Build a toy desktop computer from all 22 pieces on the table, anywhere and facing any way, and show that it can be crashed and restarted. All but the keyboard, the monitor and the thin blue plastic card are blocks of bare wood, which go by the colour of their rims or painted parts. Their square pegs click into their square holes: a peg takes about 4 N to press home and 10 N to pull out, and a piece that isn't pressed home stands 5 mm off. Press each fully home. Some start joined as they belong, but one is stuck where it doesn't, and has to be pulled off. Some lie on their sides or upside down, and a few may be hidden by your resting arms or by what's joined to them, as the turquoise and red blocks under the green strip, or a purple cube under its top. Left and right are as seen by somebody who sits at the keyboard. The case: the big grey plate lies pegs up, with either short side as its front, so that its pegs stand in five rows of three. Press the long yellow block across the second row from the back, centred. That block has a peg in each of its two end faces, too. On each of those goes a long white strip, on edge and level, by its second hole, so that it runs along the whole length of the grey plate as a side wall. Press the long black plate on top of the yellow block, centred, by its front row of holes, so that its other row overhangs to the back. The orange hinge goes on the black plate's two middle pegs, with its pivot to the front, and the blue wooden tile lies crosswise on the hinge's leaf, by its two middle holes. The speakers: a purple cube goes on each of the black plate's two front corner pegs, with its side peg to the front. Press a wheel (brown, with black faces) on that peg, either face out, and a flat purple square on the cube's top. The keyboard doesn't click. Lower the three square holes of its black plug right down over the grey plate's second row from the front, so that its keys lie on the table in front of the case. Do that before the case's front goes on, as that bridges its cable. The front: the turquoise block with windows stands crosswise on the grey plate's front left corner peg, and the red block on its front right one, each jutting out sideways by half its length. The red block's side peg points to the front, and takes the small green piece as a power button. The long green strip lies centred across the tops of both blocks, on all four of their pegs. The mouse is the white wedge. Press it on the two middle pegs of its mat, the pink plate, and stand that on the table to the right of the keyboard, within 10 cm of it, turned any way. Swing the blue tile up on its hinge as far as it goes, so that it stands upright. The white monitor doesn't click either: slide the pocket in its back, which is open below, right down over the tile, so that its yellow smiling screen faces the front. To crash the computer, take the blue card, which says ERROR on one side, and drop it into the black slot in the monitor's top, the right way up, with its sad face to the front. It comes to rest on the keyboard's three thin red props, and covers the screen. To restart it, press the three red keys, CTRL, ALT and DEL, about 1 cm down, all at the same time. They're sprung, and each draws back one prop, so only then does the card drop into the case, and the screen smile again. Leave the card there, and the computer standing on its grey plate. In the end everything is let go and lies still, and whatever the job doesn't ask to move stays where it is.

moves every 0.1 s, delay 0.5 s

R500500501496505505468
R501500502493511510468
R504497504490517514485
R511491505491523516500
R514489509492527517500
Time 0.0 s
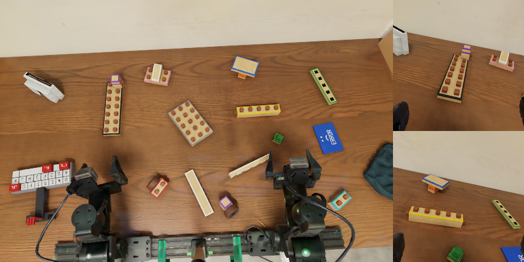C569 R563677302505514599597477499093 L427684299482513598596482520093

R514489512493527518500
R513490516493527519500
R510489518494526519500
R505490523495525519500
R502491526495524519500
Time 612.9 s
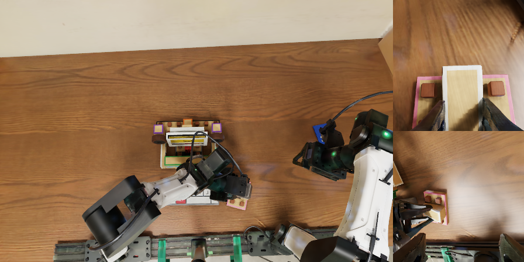C569 R573680292470595510590532470059 L535719278570569482474501403031

L497502504
L497502504500498501514
L497503504500498502509
L497502504500498502507
L498498504
L498498504
L498498504
L498498504
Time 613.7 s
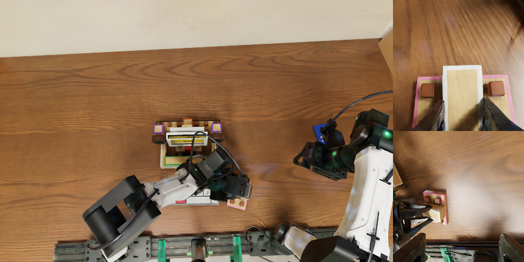C569 R573680292470595510590532470059 L535719278570570482474501403036

R503499502498497498533 L500483505502498499500
R505498504497494496533 L502468506503499497500
R506498506497492495515 L505455508504499495500
R511498511498490493500 L500446511505493497500
R516498517499488492500 L495439515505486498500
R522499523499488491500 L488437518505481499500
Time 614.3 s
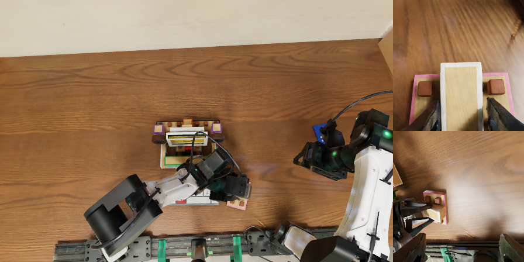C569 R573679292470595509590531470068 L534720278569570482474500403039

R524501524498488492500 L482441520503478501500
R519502519498489493500 L483453519503480501500
R518504518498490494500 L480457521503481501520
R518504519498490495500 L476456522503481501520
R518505520498491495500 L474454523503481500510
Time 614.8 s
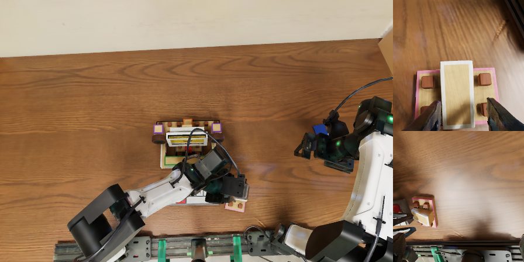C569 R578678297476597505594524475091 L529712276565574483479496402039

R518507519498491496500 L474452525505481499500
R518507519498492496500 L472452525505482499500
R519508520497492496500 L470453525505482500500
R513506513497494497500 L481459522506487498500
R513508512498494497500 L480462522507487498500
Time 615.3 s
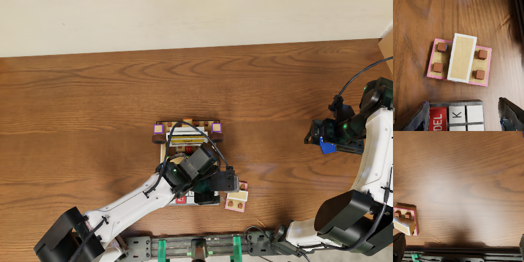C569 R588679307484599501597516483091 L517702279559581494501492400059

R515508514498493496500 L473464521506487499500
R518511519498493496500 L466462523506485500500
R512510513497494497500 L478463521507488498500
R512511512497494498500 L477466520508489499500
R514511514498494497500 L470469520507488500500
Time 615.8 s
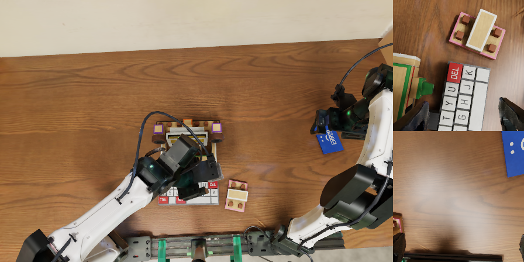C569 R594681315487599497599512489091 L504693283553585503520491403059

R517514518498493497500 L462468522507486502500
R512513512497494498500 L474469519509490500500
R512514511497494497500 L474471520509491501500
R513515512497494497500 L468473519508489502500
R516518516497493496500 L461472522508487503500
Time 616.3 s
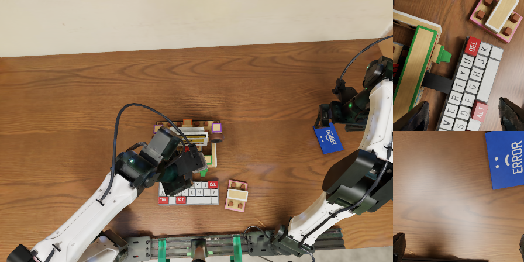C569 R600685321491599495599508493091 L492689288546588508536489407059

R511516511497494497500 L472474518509491502500
R511518511497494497500 L472475519509490503500
R514519514498493496500 L466477518507488505500
R515522515497493496500 L463478520507486505500
R515531515496491496500 L461483520506484507500
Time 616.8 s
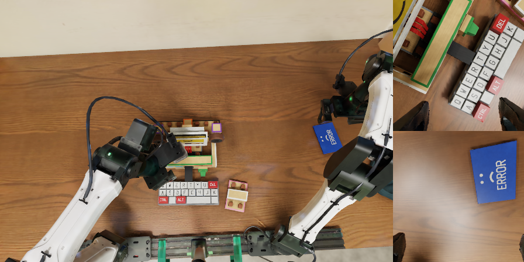C569 R606690328495600493600505498091 L478686292538591512551490415059

R515534516496491495500 L462489519504483509500
R512527512496492495500 L470490516503485508500
R509525508495491495500 L475492514502485508500
R507522507495491495500 L479491512502484507500
R505522507495490496500 L480491512503484507500
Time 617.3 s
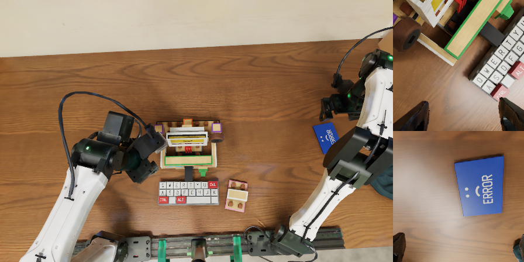C569 R611697333499599489600501503091 L464684297530594518565494424059

R502519507495491497500 L483490510503486506500
R500517505496493498500 L487487509504487505500
R499514504498494498500 L489486509505487505500
R498514503498495499500 L491485509505488505500
R496515500497496500500 L493485509505489504500
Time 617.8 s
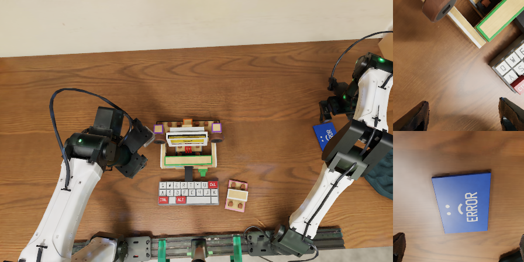C569 R617707336505598483600496509091 L455687300517597517576498435059

R495517498496496501500 L494485509505489504500
R494520497495496501500 L495484508505490504500
R494520497495496502500 L496484507506491504500
R494517497496496501500 L497484508506493503500
R494513498496496501500 L498484507506495502500
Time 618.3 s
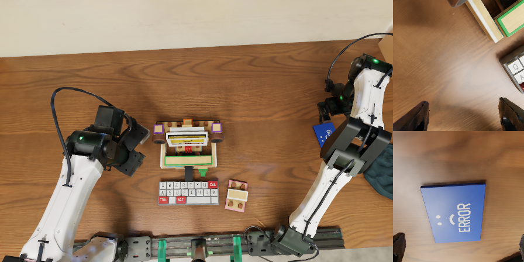C569 R618711337509598482599494513091 L451688301509598516584501445059

R494510498497497501500 L499484507506497501500
R494509499497497501500 L500484507506498501500
R494509499497497501500 L500484507506498501500
R495509500497497501500 L500484507506498501500
R495509500498497501500 L500484506506498500500
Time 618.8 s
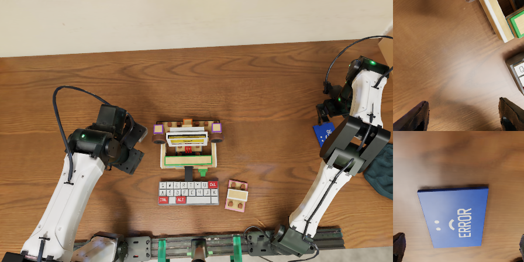C569 R618714337508598481599494514091 L449689301504599515588504453059

R495508500498497500500 L500484506506498500500
R495506500498497500500 L500484506506498500500
R494506499498497501500 L500484506506498501500
R494506500498497501500 L500484506506498501500
R494507500498497501500 L500484506506498501500
R495506500498497500500 L500484507506498500500
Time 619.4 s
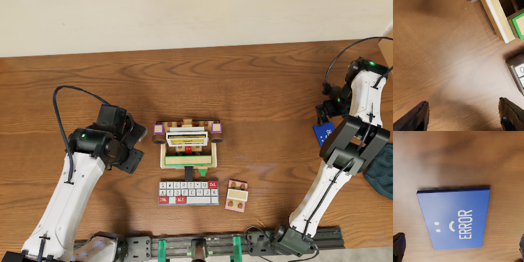C569 R618715337508598480599495514091 L449689301503599515588504453059

R495506500498497500500 L500484507506498500500
R495506500498497500500 L500487505505499500500
R495506500498497500500 L499488504505499500500
R494507500498497501500 L499488504505499500500
R494506499498497501500 L499488504505499501500
R496506499 L499489504505499501500
R497505499 L499489504505499500500
R498504499 L500489504505499500500
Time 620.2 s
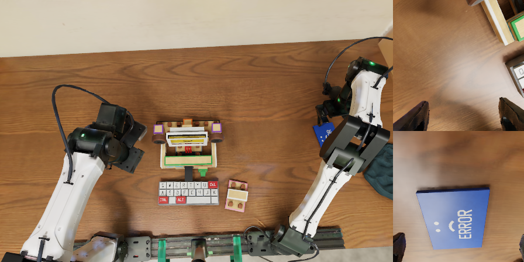C569 R618715337508598480599494514091 L449687302503599516589505454059

R498504499 L500489504505499500500
R498504499 L500488504505499500500
R498504499 L500489504505499500500
R498504499 L500489504505499500500
R498513498498499501500 L500489504505499500500
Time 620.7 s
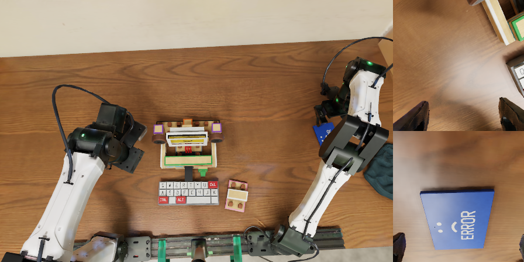C569 R618716337508597479599495516091 L449687302503599516589505454059

R498519497497498502500 L500489504505499500500
R498522495496498502500 L500489504505499500500
R498518496497498502500 L500489504505499500500
R499515496498499501500 L500490503504499500500
R500513497498499501500 L500493502
R500512496 L500496501
R500513497 L500497500
R500513496498499501500 L500497500
R500514495497499502500 L500497500
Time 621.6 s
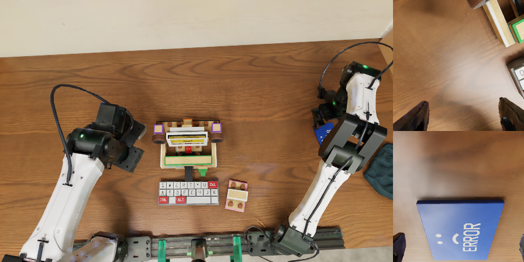C569 R617721336508597477598497518091 L449686302503598519589506455059

R500513496497499502500 L500497500
R501510497 L500497500
R502505499 L500498500
R502502500
R502501500
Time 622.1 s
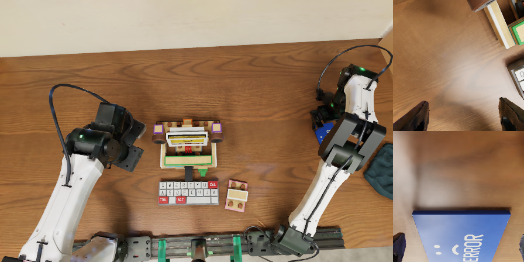C569 R617724336507597476598497518091 L449685303502598520589507455059

R502501500
R502501500
R502501500
R502501500
R502501500
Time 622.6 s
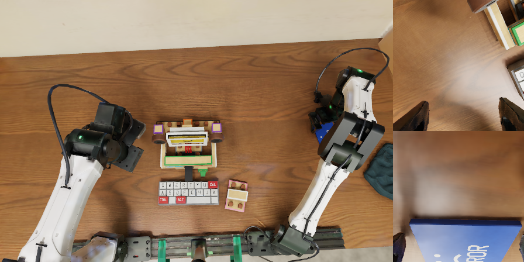C569 R617727335506596474598499519091 L449685303502598521589507455059

R502501500
R502501500
R502501500
R502501500
hold
hold
hold
hold
R501501501501500500460
R500501501501500500460
R499501500500500500460
R498501500500500501460
R499501500500500501460
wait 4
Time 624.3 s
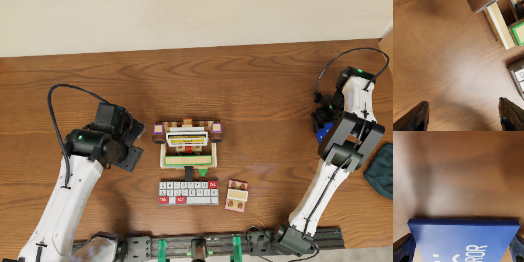C569 R617727335507596474598498520075 L449685303502598521589507455059

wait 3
R501486503503500498490 L500496500501501498469
R502471505506500497490 L500492501503502495469
R504459506508500495490 L500488501504503493486
R501447507516502498490 L503479504505505491500
R498435508523504500490 L505472506505506489500
R490422506526504504490 L509464509506507488500
R483416504526504506490 L511459510506507487500
R474417505525503508490 L513457513506507487500
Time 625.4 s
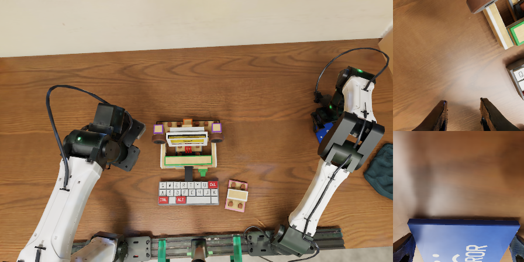C569 R617727335507596474598498520075 L449683303504597522589507455029

R467419505524503508490 L514459515505507488500
R462422505522503510490 L516463518504507488500
R458423503520503511490 L517466519505507488500
R456424505520503511490 L518466521505507488500
R453420510522502510490 L518466520505507488500
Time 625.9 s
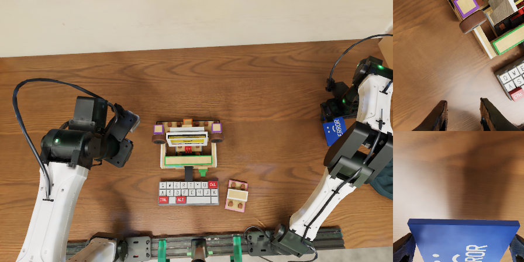C569 R615705338504600499599497516075 L451669305516594530587501451029

R463437507518502507490 L513480516503505491500
R460437506518502509490 L514482517503505491500
R455437504516502511490 L516478520503506490500
R452437505516501512490 L518477523504506489500
R452437505516501511490 L518481521504506489500
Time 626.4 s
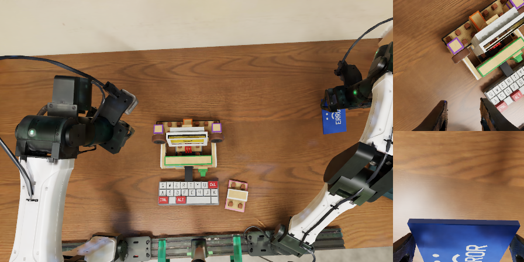C569 R603681340492597521599506514075 L457650311530587538583496444029

R455441502514502511490 L518484519504506490500
R466453499511502509490 L514489516502505492500
R465455498510502509490 L515490518502505492500
R463454497510502510490 L516490521503505491500
R457450498511501511490 L518489523503505490500
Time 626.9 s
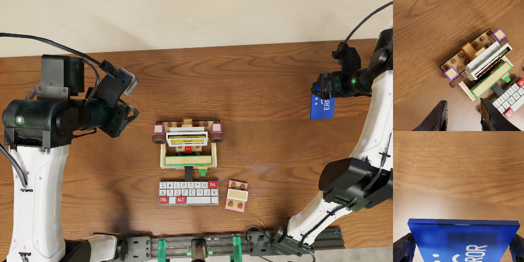C569 R589664344480591536598515516075 L462639318541580544579492439029

R464456496509501510490 L516493518502504491500
R463457495509502510490 L518494517501505491500
R460456495510502511490 L520494519502506491500
R455453497511502512490 L522492523503507490500
R463458494509501510490 L518497518501506492500
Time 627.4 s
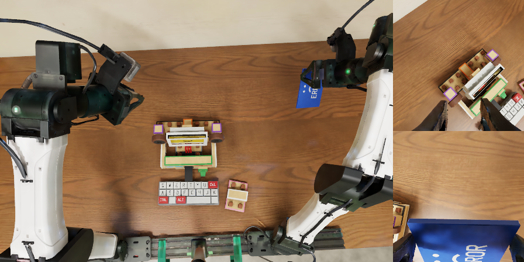C569 R577653347471585544596524517075 L467631324549573548576491435029

R463460493508502511490 L518499517500506491500
R461459496510502512490 L520498519501507491500
R454457496510502513490 L522498521502507490500
R463465489506501512490 L518501517500506492500
R463469489505502513490 L517504515499506492500
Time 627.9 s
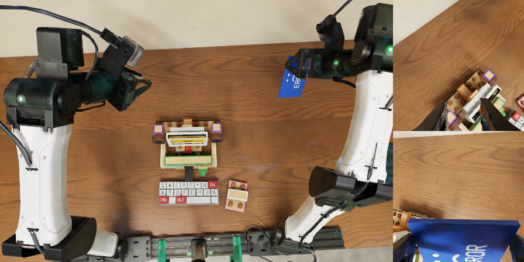C569 R564644349462578550593533519075 L472626330558564550572489431029

R462471493506502514490 L517504516500507491500
R454470493506502515490 L519505518501508490500
R464473488504501513490 L516510513498507492500
R465475488502502513490 L516518512496507492500
R463475491502503514490 L517520514496508492500
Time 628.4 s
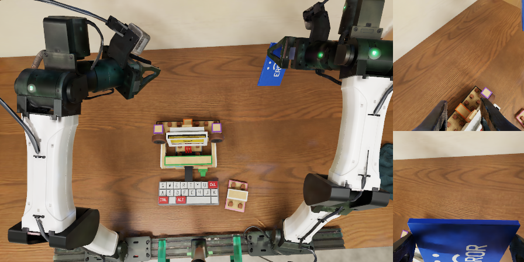C569 R551634353454568558588541522075 L477623336565556551567488427029

R456475493502503515490 L517519514496508491500
R468479489501503512490 L514517510496507493500
R473484491500505512490 L514520509494508493500
R474487494500507512490 L514521509494508493500
R472490494499507513490 L513521509494508493500
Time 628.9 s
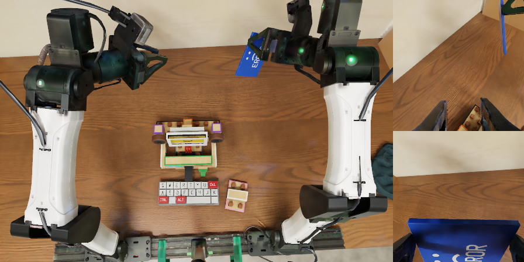C569 R536629356446557562582551525075 L482620341573545551562488422029

R476491492498506512490 L512523508493507493500
R484489491499506510490 L510521507493506494500
R490489491499506508490 L512522507492505496500
R494489490499506507490 L513521507493505498500
R496489489500506506490 L513522509494504499500
